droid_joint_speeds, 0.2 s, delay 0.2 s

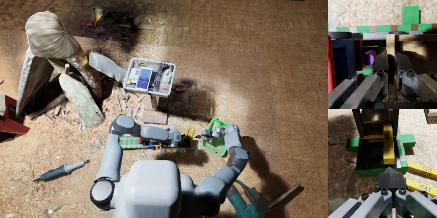R joints -22 52 -43 25 39 42 -76, 420 -270 94, -3 80 -59, 100 2 -3, 0. L joints 171 87 -89 -80 -152 -8 -57, 404 -82 122, 24 0 -97, 3 -100 0, 8. Camera 25 -30 1568, 40 1 -92, 3 -100 0

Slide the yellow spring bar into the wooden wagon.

[-0.02, -0.05, -0.01, 0.15, -0.05, -0.08, 0.11, 1.00, 0.00, 0.00, 0.00, 0.00, 0.00, 0.00, 0.00, 1.00]
